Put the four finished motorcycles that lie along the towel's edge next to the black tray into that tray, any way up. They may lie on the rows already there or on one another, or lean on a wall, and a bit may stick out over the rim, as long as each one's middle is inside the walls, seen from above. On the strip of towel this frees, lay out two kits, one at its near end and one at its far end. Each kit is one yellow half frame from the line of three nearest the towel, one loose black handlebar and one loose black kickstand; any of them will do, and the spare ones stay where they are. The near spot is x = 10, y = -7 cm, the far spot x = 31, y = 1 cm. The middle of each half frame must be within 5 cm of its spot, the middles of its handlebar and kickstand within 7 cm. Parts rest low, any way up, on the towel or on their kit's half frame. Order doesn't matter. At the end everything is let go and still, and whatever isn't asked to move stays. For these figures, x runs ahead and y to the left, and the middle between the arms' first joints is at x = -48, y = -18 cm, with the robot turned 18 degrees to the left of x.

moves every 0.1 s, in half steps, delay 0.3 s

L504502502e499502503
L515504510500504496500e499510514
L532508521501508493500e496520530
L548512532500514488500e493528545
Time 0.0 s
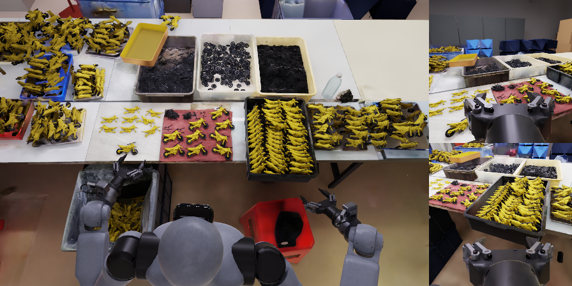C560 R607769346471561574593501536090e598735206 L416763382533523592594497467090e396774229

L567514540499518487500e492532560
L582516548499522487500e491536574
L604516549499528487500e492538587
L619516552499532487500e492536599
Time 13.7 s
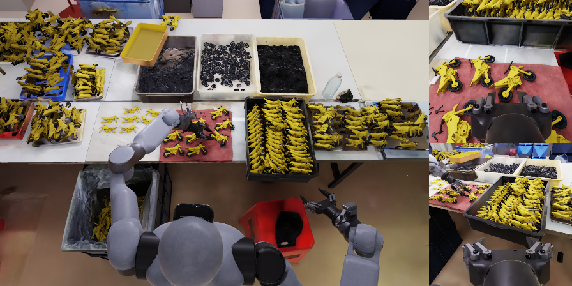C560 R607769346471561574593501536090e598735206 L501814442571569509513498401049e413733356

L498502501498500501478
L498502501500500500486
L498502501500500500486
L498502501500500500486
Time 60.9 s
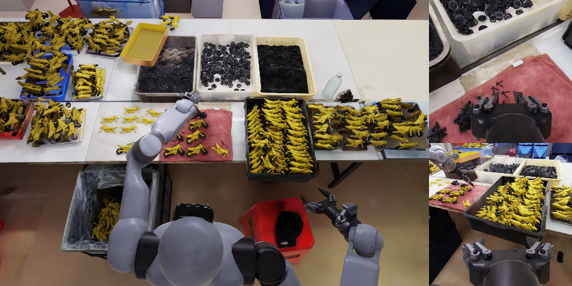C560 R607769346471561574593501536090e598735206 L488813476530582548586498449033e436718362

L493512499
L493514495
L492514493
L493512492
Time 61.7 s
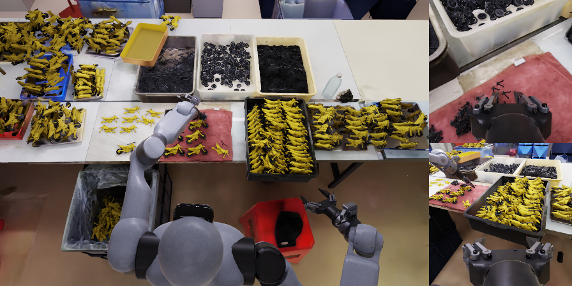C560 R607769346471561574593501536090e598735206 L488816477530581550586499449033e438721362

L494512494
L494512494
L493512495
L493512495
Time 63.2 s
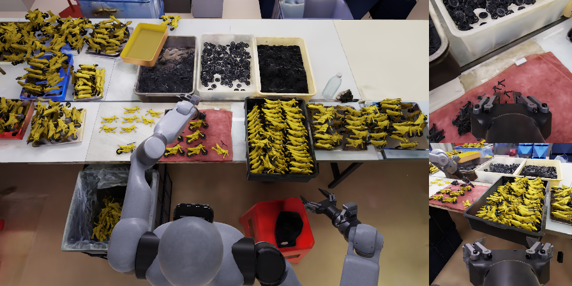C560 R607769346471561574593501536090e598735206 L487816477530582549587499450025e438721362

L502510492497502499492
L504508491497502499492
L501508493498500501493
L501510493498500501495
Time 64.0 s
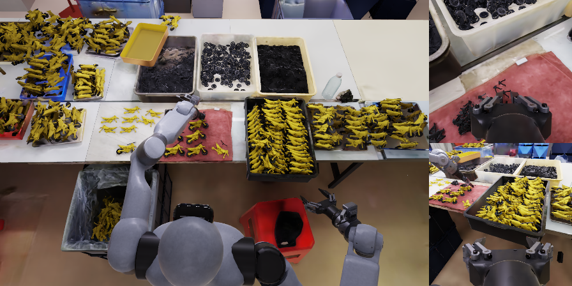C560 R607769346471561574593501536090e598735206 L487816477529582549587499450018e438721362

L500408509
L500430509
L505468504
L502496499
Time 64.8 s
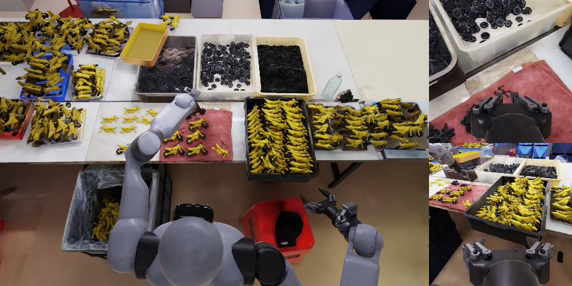C560 R607769346471561574593501536090e598735206 L487804476530583548586498449018e435713362

L499494503
L499494503
L502494503
L502496503
L502494503
L503496501
L503496501
L503496498503502501500e493494499
L504496486503510501500e480486497
L509496467504522502500e463476496
L511498446503532505500e448468493
L517502417500542504500e437462490
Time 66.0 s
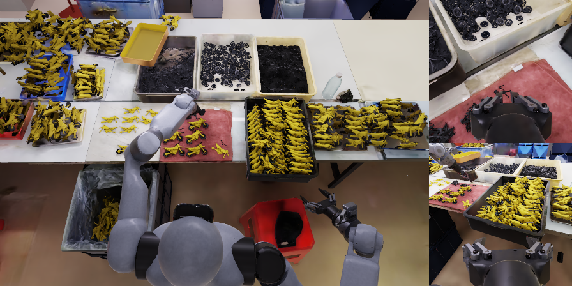C560 R607769346471561574593501536090e598735206 L487805475530583547586499448018e433712362

L526502391500550500500e428458483
L526500368500554500500e423454477
L527500345497556499500e422456473
L529494332495556498500e428460470
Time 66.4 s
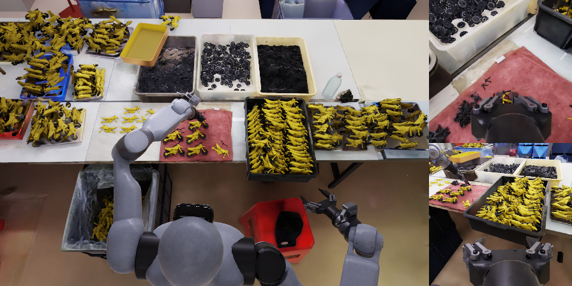C560 R607769346471561574593501536090e598735206 L490805460541583539567502425018e421705360

L523490335496552498500e435464470
L519486351495544496500e445470472
L514488379496534498500e459478477
L507490427499522498500e475486484
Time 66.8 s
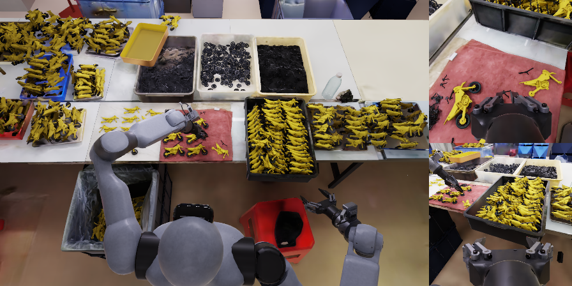C560 R607769346471561574593501536090e598735206 L494805430552583519534501406018e407698355

L505494468499510498500e489494493
L500496496
L499496503
L499496503
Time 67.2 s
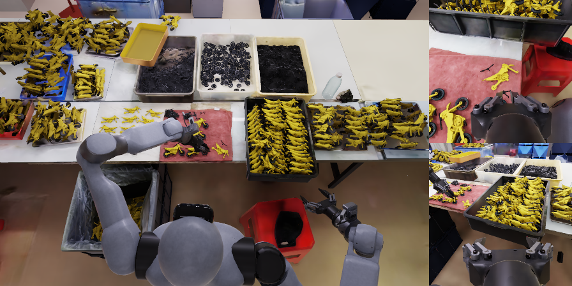C560 R607769346471561574593501536090e598735206 L496804413556583508517498402018e401695351

L499496503
L499496503
L499496503
hold
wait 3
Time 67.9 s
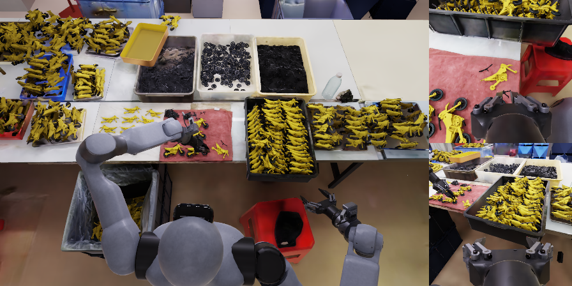C560 R607769346471561574593501536090e598735206 L496804413556582508517498402018e401695352

L513528502
L525554504
L534574499
L523550501
L513528502
L509516504
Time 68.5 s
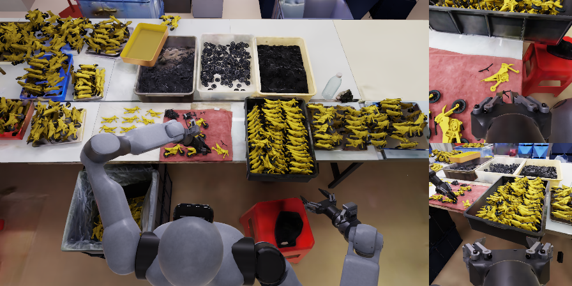C560 R607769346471561574593501536090e598735206 L499810414556582509517499402018e403698353

L509512500500500500514
L508506498500500500514
L504502500500500500511
L505502497
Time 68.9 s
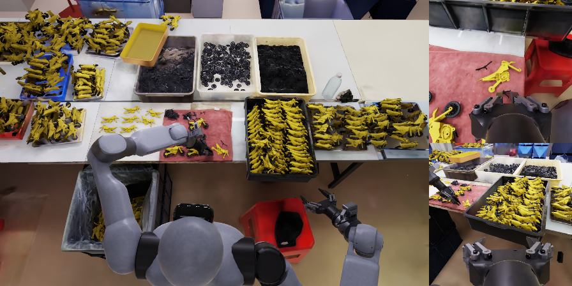C560 R607769346471561574593501536090e598735206 L501815414556583508517498402019e407702355

L505502497
L505502497
L505502497
L495484496
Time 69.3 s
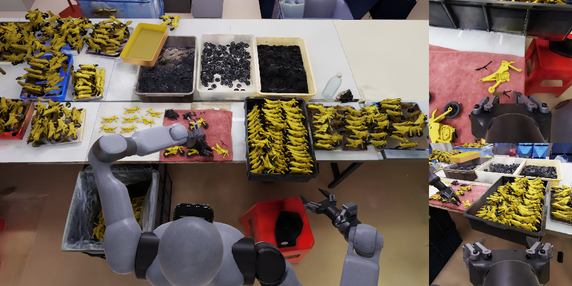C560 R607769346471561574593501536090e598735206 L501816415556583509517499402030e407702355

L485466495
L472438495502500499495
L467424494502500499495
L477450497500500500493
L494482497500500500495
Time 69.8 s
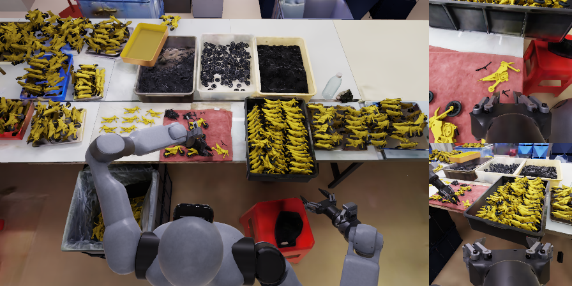C560 R607769346471561574593501536090e598735206 L499810414556582508517498402030e404699354

L500502496
hold
hold
hold
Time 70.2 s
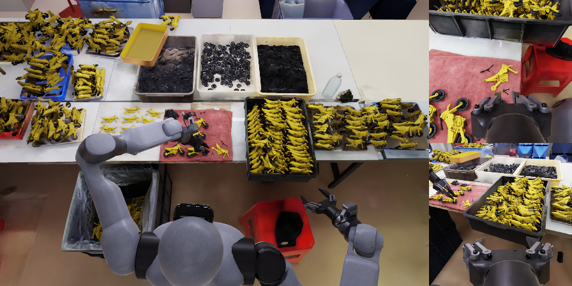C560 R607769346471561574593501536090e598735206 L496803413556582509517499402023e400695351

L493500508500496500500e496500498
L478494538502482496500e487502494
L453488575506464490500e474502487
L418486606507446489500e461504481
L378486625507434489500e453506474
L343486628508426491500e450506469
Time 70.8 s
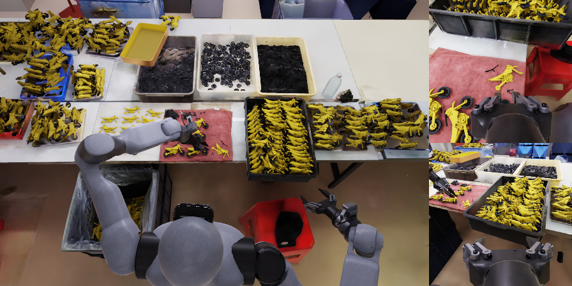C560 R607769346471561574593501536090e598735206 L493802421558580518530500405023e398695349

L307494619506420494500e448508465
L287500595502418495500e449508462
L276508567501420497500e451508463
L284514537497428499500e457506465
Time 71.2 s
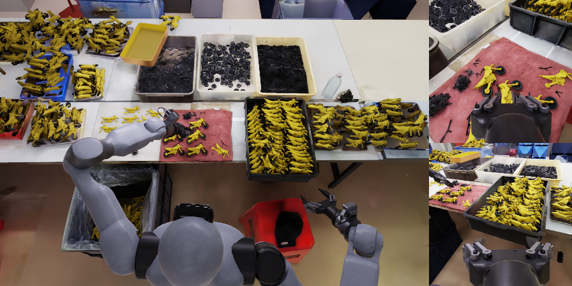C560 R607769346471561574593501536090e598735206 L463800445545574550574500433023e389697344

L313516512496440500500e464506470
L355514500496454500500e473506476
L414510494496472500500e485504486
L465502499498490501500e494500494
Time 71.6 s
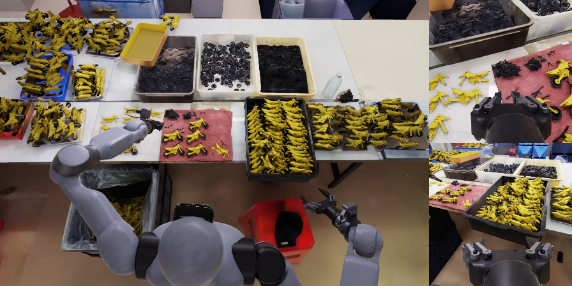C560 R607769346471561574593501536090e598735206 L426802454519575564597498474023e381698338

L493500499
hold
hold
hold
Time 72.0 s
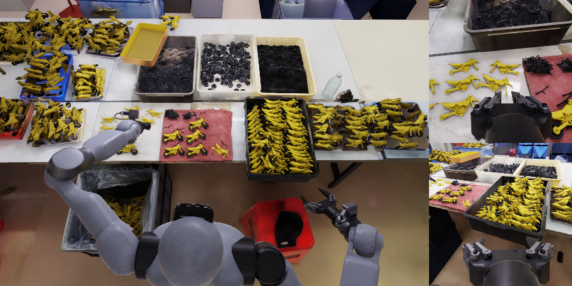C560 R607769346471561574593501536090e598735206 L411804453507576564600498491023e378699336

L499526514
L502552529
L503552521
L502542520
L501540527
L506536522
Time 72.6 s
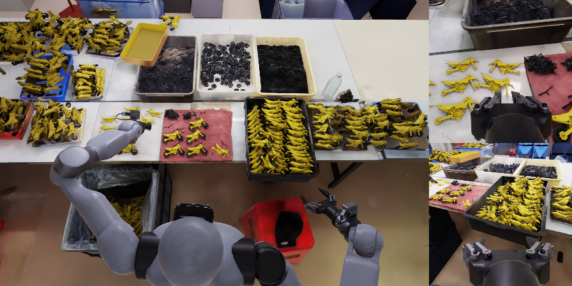C560 R607769346471561574593501536090e598735206 L411810456507576564600499490023e381702339

L501526513
L502510508502500499477
L504504502500500500477
L504504500500500500487
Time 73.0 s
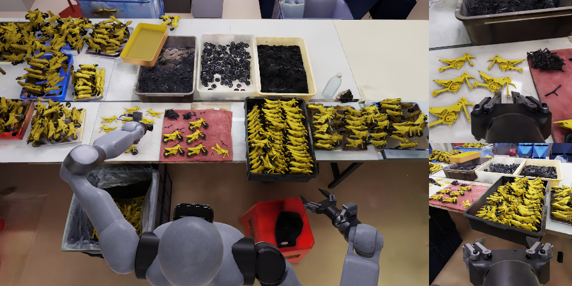C560 R607769346471561574593501536090e598735206 L411817460507576564600499491023e385706343

L504502500
L504502500
L504502500
L504486500
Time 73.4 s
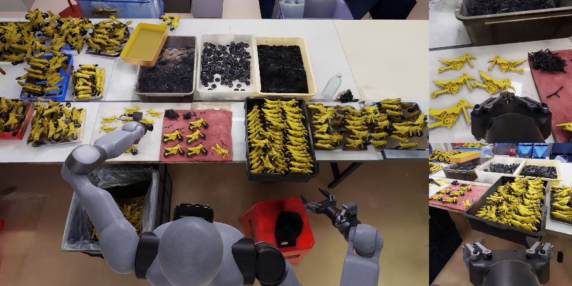C560 R607769346471561574593501536090e598735206 L411817461507576565600499491003e385707343

L504468500
L504432502
L502406503
L505432504
L506474503
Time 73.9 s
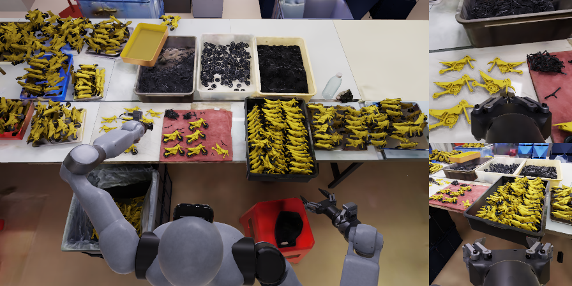C560 R607769346471561574593501536090e598735206 L411814460507576564600499491003e385705343

L505502497
hold
hold
hold
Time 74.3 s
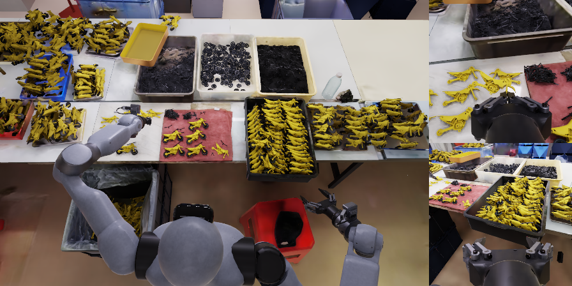C560 R607769346471561574593501536090e598735206 L411803461507576565600499490003e383700340

L522502506500502500498e509504508
L579498526505506504498e533514530
L663494548512510509498e569528557
L746492549518514508498e604544574
L800500525519514501498e626560576
L821504490516512496498e638574564
